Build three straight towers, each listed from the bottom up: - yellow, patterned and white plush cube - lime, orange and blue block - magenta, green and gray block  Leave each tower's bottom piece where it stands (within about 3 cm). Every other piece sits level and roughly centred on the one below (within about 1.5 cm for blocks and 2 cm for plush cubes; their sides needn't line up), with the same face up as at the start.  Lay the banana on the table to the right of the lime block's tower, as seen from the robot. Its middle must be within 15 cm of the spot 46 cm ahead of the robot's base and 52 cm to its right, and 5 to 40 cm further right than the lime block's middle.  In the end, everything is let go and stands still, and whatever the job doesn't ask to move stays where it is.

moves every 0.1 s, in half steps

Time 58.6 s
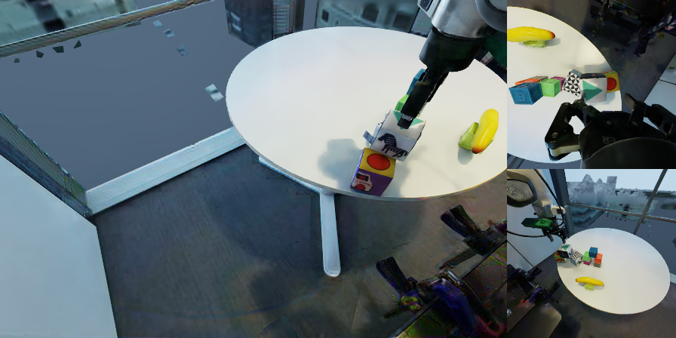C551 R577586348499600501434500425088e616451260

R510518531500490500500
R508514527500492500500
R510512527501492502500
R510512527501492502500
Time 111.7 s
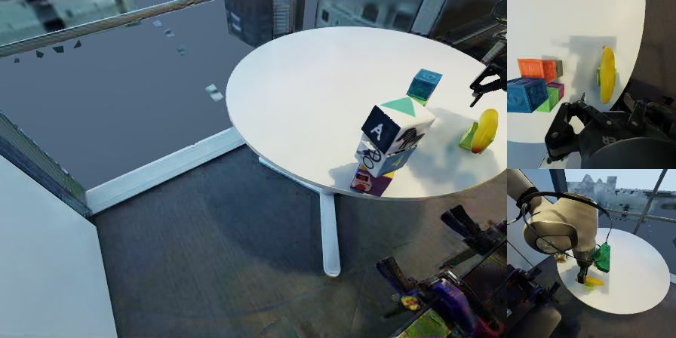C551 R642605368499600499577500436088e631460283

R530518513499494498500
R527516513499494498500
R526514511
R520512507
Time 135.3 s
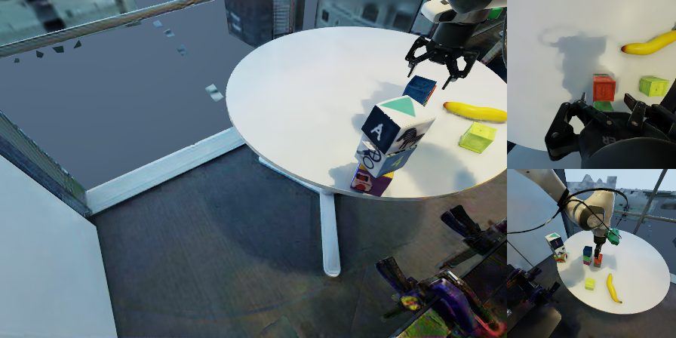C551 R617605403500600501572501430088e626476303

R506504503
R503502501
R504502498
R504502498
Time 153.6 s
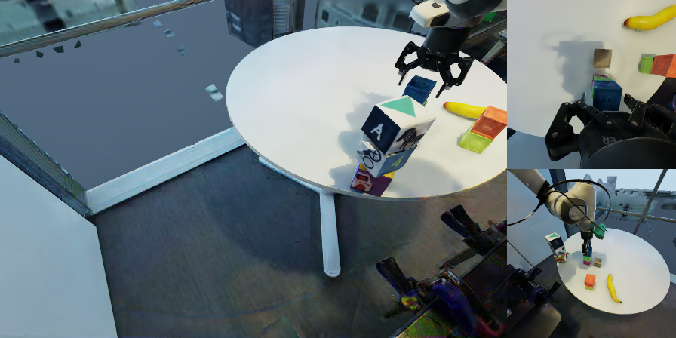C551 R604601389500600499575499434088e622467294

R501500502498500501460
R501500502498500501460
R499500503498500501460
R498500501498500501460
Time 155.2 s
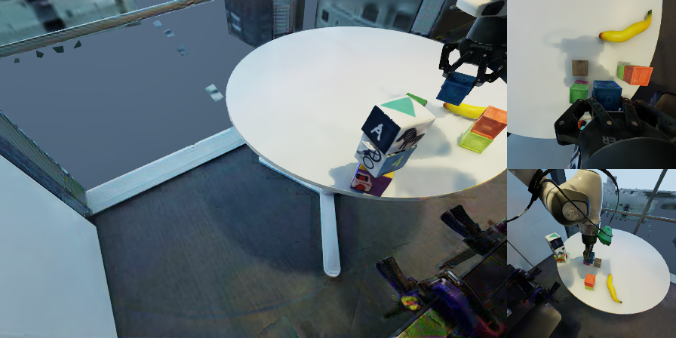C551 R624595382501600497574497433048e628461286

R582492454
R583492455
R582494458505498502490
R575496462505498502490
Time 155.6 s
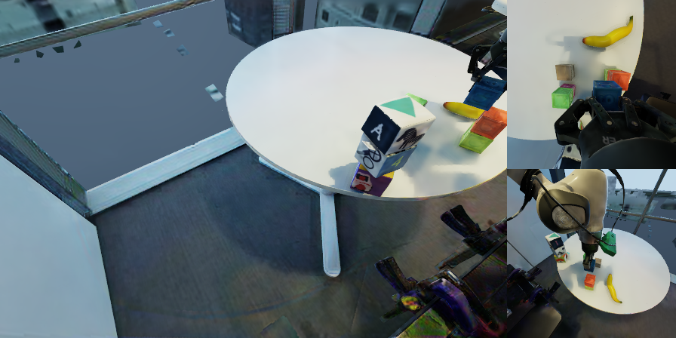C551 R637595376501600497574497433048e631459282

R556498470505496502490
R544504476506496503490
R533510482506496503490
R530512484504496503490
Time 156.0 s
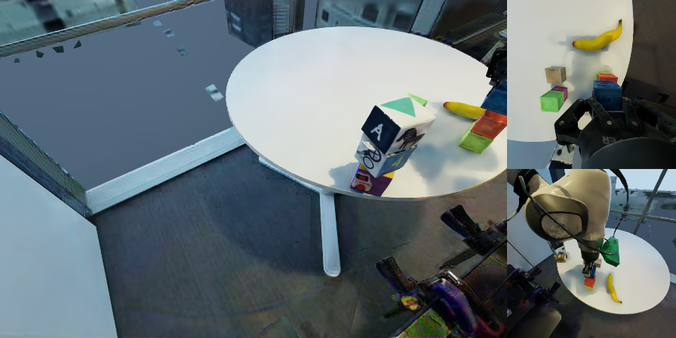C551 R645596372501600497574497433048e632458280

R526512486
R522510490
R516508496505496502490
R509512500505496502490
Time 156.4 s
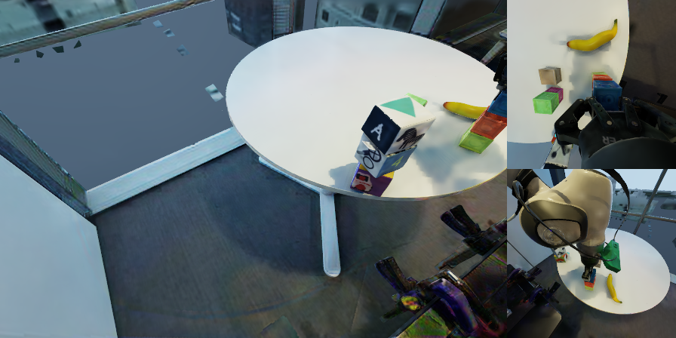C551 R648597370501600497574497433048e633458280

R504516503505496502490
R502520504505498502490
R502524504
R503522505
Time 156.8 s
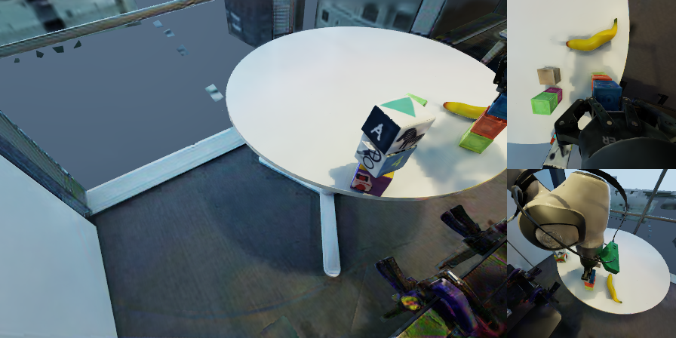C551 R648598369501600497574498433048e634458280

R501518506
R502514508
R502510508
R502510508
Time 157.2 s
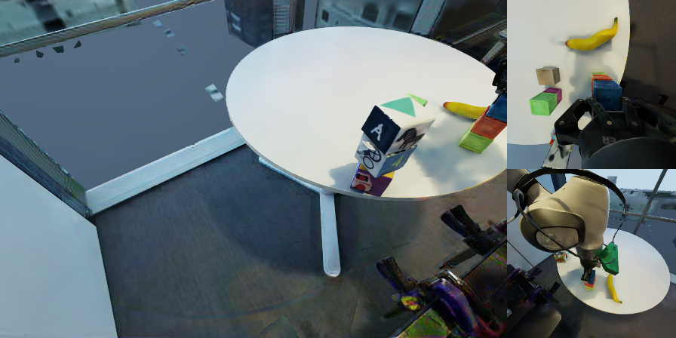C551 R649599369501600497574498433048e634459281

R502510508
R501510506
R502508504
R501504502
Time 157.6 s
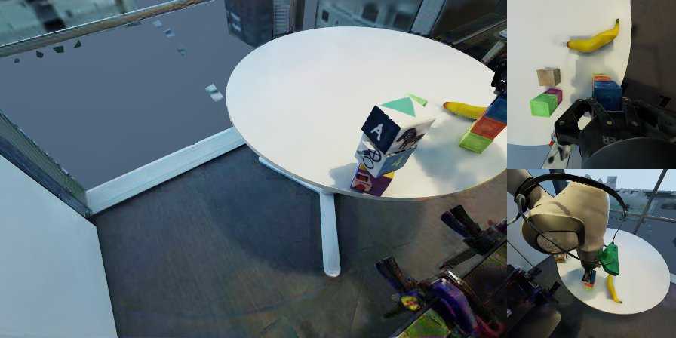C551 R649600370500600499575499433048e634459282

hold
hold
hold
R498500501500500500540
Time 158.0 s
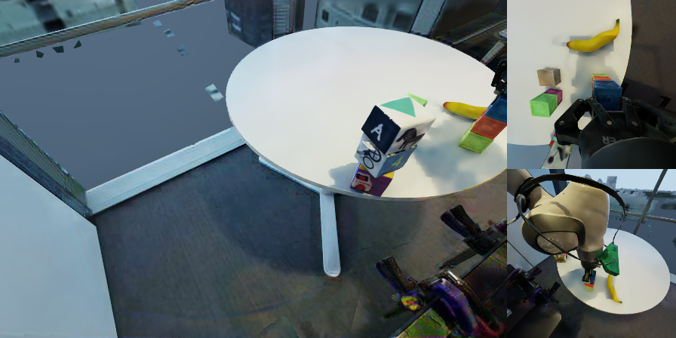C551 R649600370500600499575499434048e634459282

R498500501500500500540
R498498501500500500540
R498498501500500500533
R498488501500500500524
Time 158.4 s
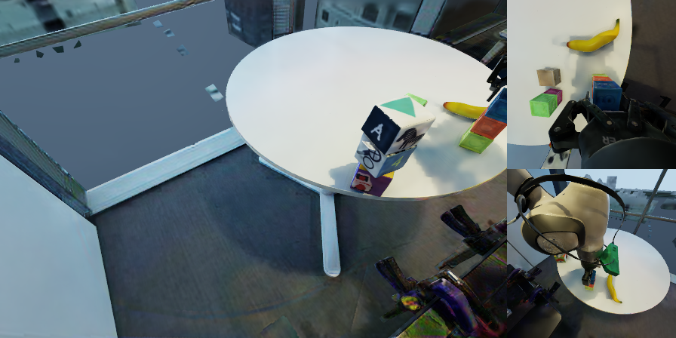C551 R649600370500600499575499434072e634459282

R498480501500500500516
R497462504500500500507
R494444506
R475438525
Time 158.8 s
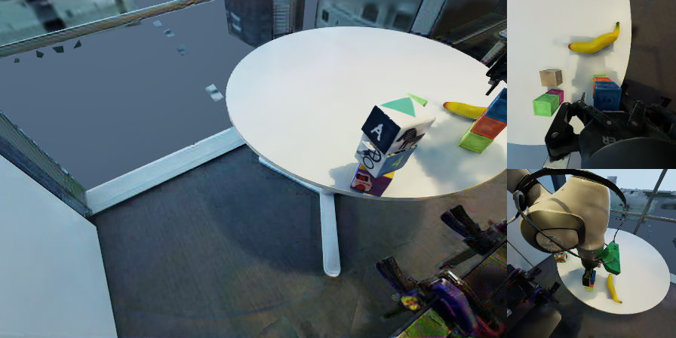C551 R649598371500600500575500434088e634459281

R456438540
R452450537
R441474547496504500500
R437494552494506501500
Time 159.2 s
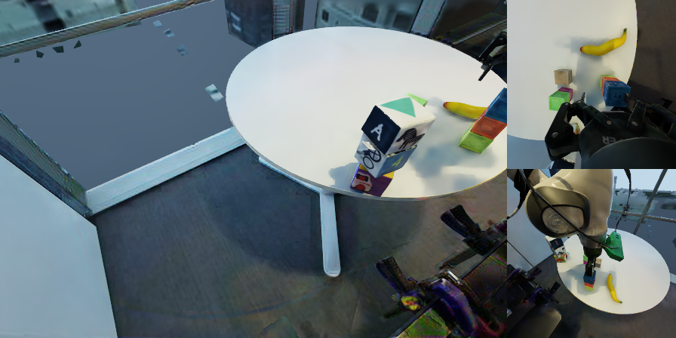C551 R643592378500600502576501435088e632458281

R435508560494506501500
R432520568493506499500
R432526573493506499500
R434528576493506499500
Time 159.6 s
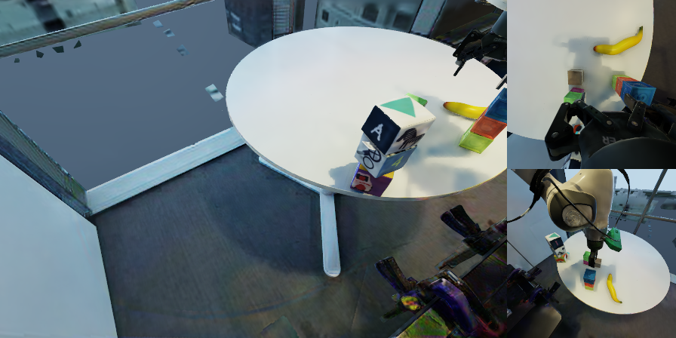C551 R632594386498600502575502434088e630462287

R437528577494506497500
R439532576494506497500
R441536575494506497500e492560570
R447548570493506495500
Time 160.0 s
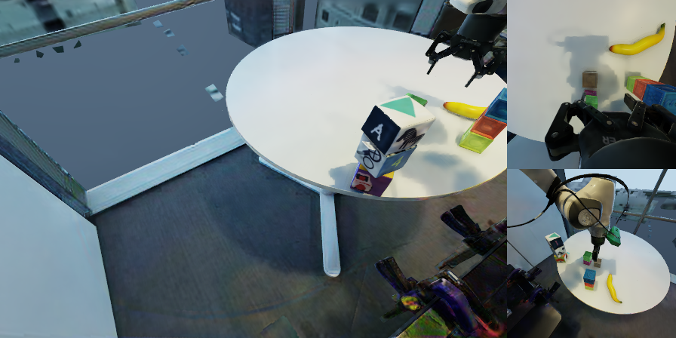C551 R622599396498600501575503434088e629469296

R456558562494506494500
R472548545494506494500
R485552531494504494500
R494548519495504496500
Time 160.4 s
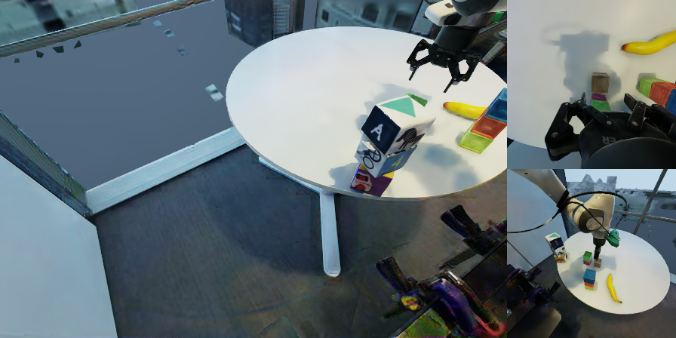C551 R617607402498600500574502433088e628476303

R500546513497504495500
R502540512499504494500
R502534512499504494500
R503528514499504494500
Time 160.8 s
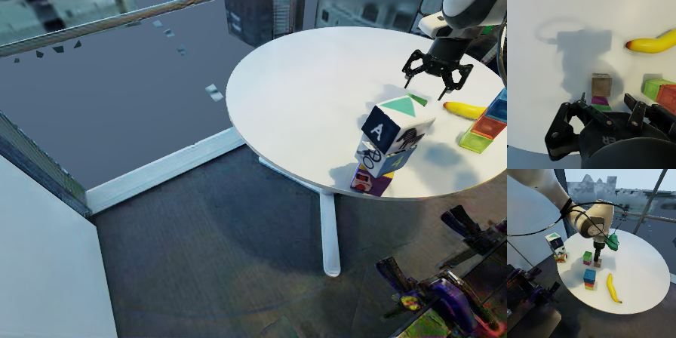C551 R617613402497600498574501433088e628479306

R503524514502504495500
R503520514502502495500
R504520512501502493500
R506520511501502493500
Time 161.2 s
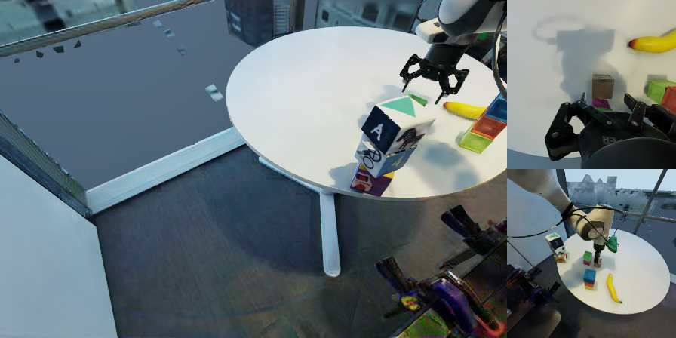C551 R617616402497600499574501432088e628481307

R506518511501502493500
R506512511501504493500
R506506511501504493500
R506502511501504493500
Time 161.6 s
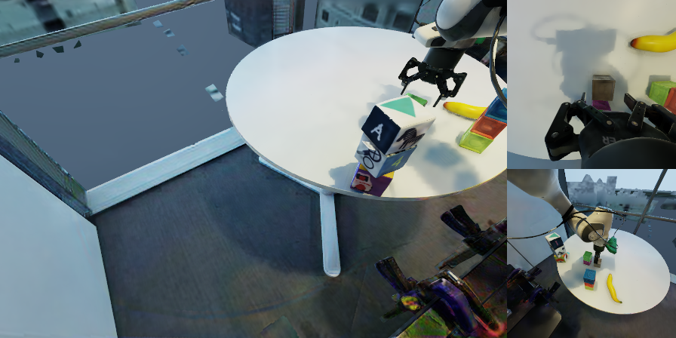C551 R617618402497600498574501432088e628483308

R506500511501502493500
R506498511501502493500
R502500508
R500500504
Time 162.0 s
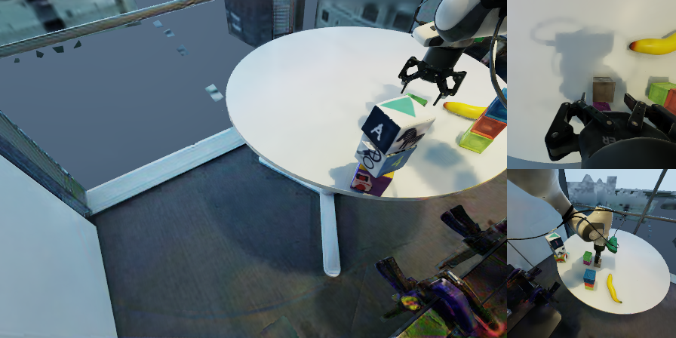C551 R617618403499600499573500432088e628483308

hold
hold
R504500498
R503500496
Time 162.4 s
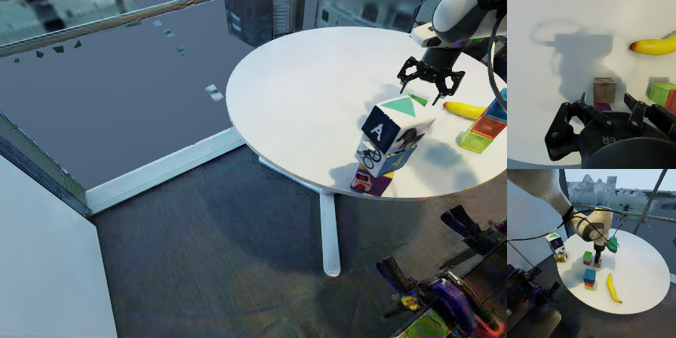C551 R617619404500600500573500432088e627483309

R503498496
R500498496
hold
hold
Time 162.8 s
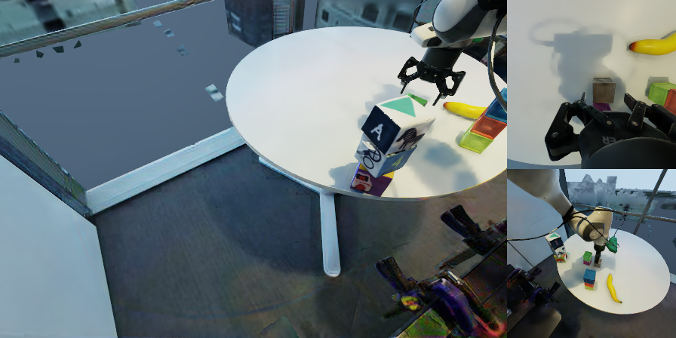C551 R618619403500600499573499431088e627483309

hold
R499512498
R498524496
R498526496
R499530498
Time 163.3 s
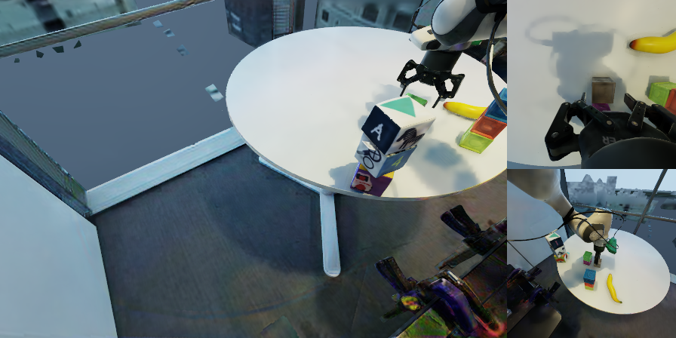C551 R618620402500600498573498432088e627484309

R500530504
R499528507
R499526512
R499526512
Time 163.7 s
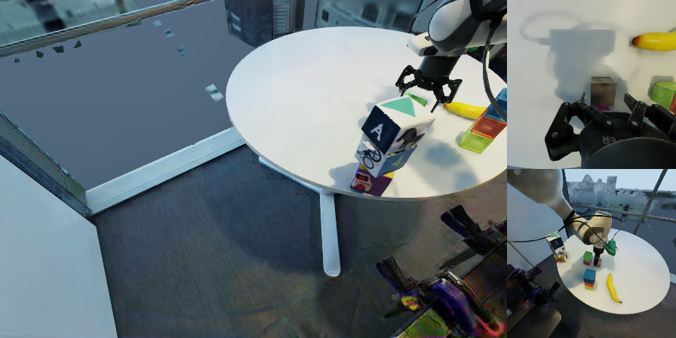C551 R618624401500600496573497432088e627486310

R500526513
R500526513505500502500
R500520513505500502500
R499514512507500501500
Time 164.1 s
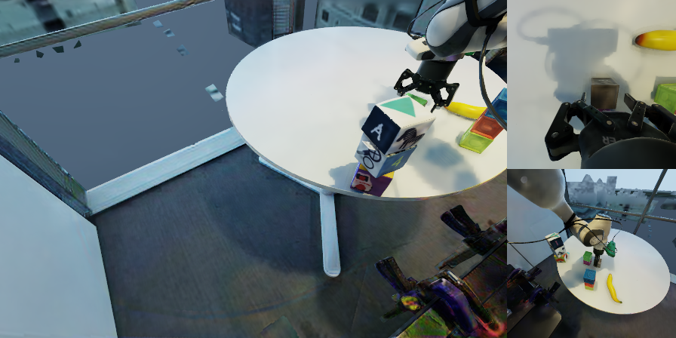C551 R618627401500600496573497432088e627488312

R499508512507500501500
R501504511507500501500
R500504509
R500504509
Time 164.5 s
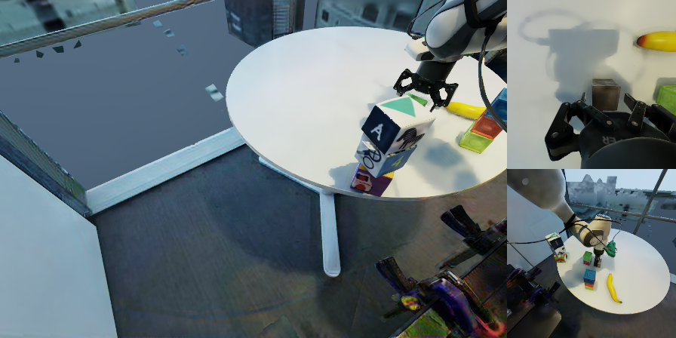C551 R617627403500600498573499432088e627488312

R500504504
R501504502
hold
R500500496
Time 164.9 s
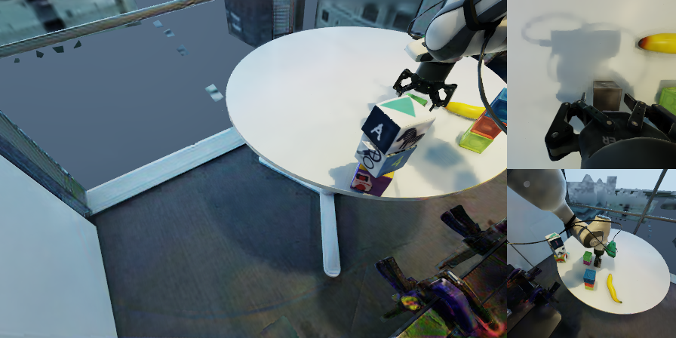C551 R618628403500600499573500432088e627489312

R500500496
R500498496
R500498496
R501496497
R501496497
R499496498
R499496498
R499496498
R500496500
R502496499
R502496499
R502496499
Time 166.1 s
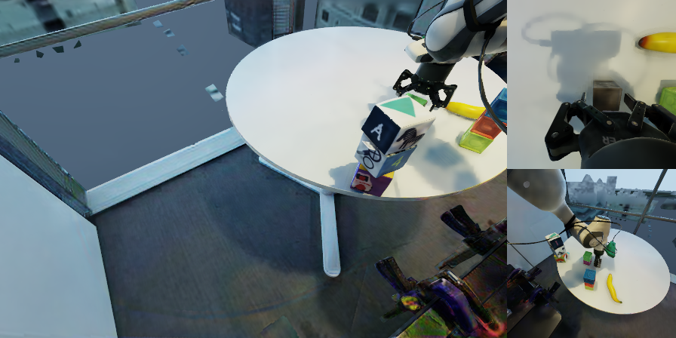C551 R617628403500600499573500432088e627489312

hold
hold
hold
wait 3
R499500498498500501460
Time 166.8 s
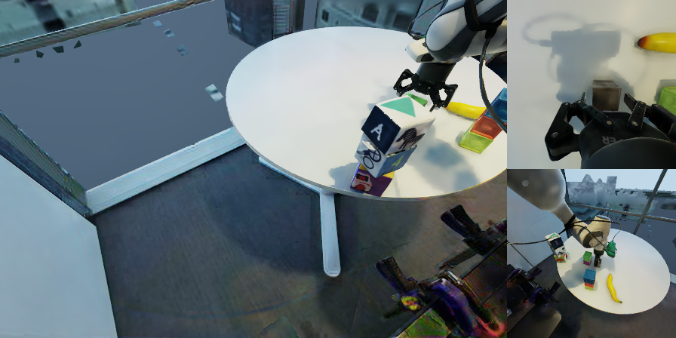C551 R618628403500600500573500432087e627488312

R499500498498500501460
R499500498498500501460
R499500498498500501460
R499498498498500501460
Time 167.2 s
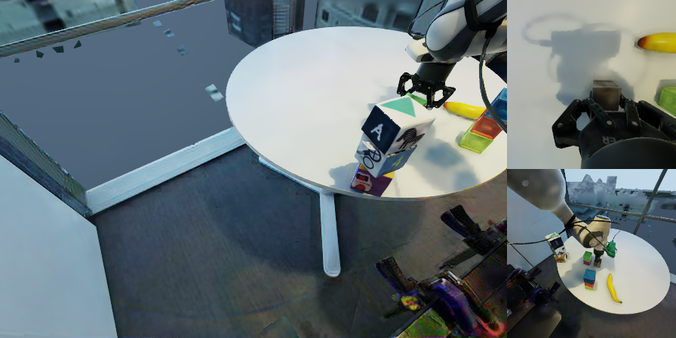C551 R618627403500600499573500432054e627488312

R499498498498500501460
R499488498498500501460
R499480498498500501460
R498456501500500500460
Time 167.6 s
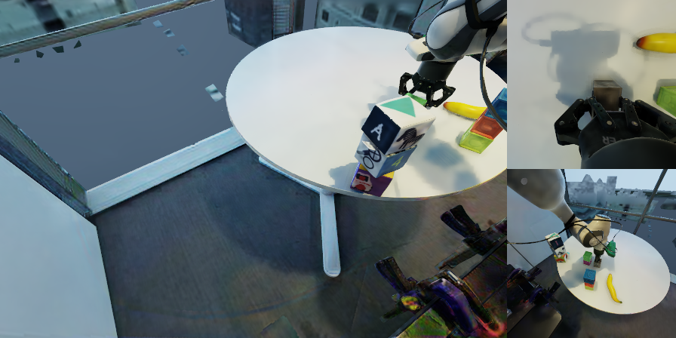C551 R618626403500600499573499432048e627487311

R498434501500500500460
R497398499
R495370496
R491366491
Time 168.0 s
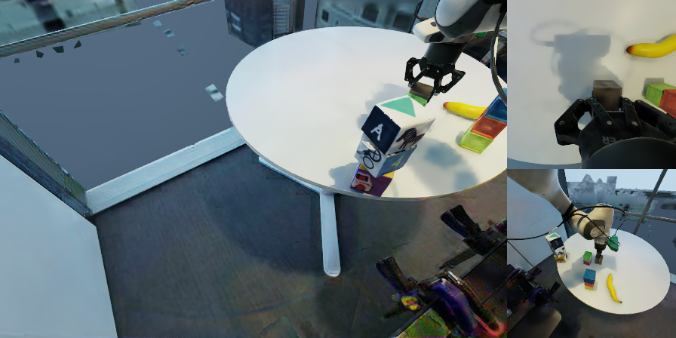C551 R619613404501600499573498432048e627481307

R487374484
R473400467
R460422451
R445450436
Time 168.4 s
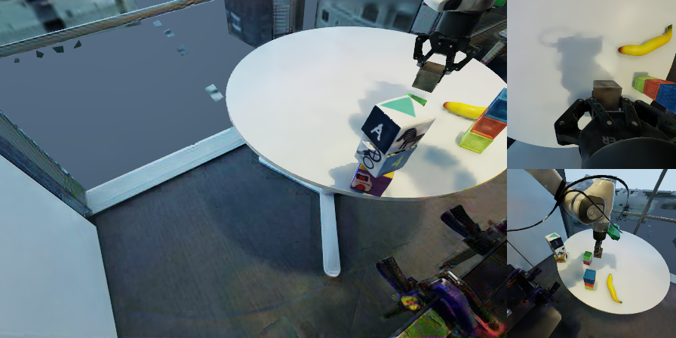C551 R616598401501600499574499432048e626472299

R440468430
R450482441
R456494451
R461502462
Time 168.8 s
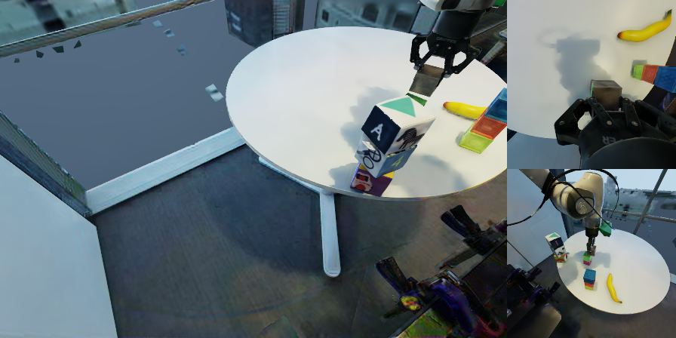C551 R609595392502600497574497433048e624467294

R464506472505504504490
R468508479505504504490
R471506484505504504490
R477506494505504504490
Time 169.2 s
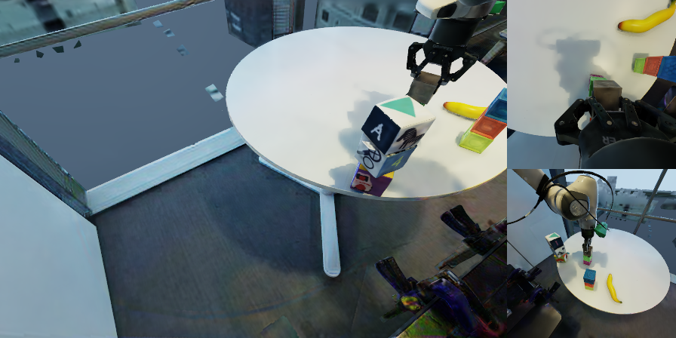C551 R606597388502600496574496433048e623466292

R480508501506504503490
R486512508506504503490
R487516509506504503490
R488516511505504504490
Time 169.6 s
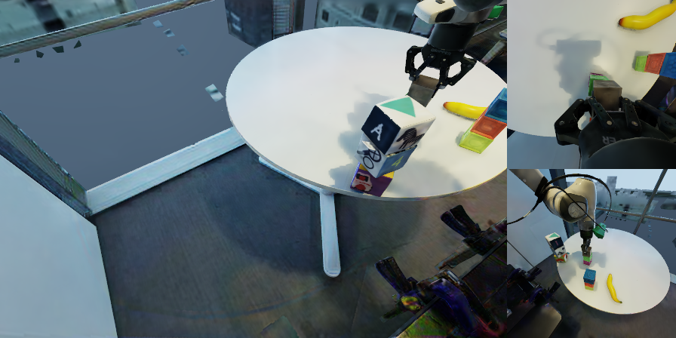C551 R605599386501600497574497433048e623466292

R489514513505504504490
R488510516506504503490
R489508517506504503490
R489508517506504503490
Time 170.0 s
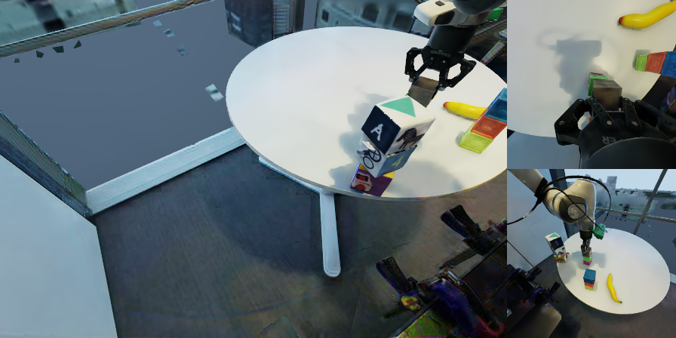C551 R605599386501600497574497433048e623466292

R489508517505504504490
R489506517505504504490
R490506515
R491506512
